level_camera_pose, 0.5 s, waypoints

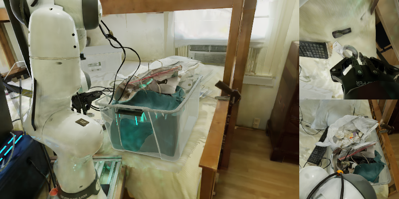R -412 547 902, -9 98 18, -68 7 -73, 19. Camera 657, -3 46 89, 100 6 0
R397637476491598518432507427019

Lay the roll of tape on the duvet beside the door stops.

R395651473490597522432509427000
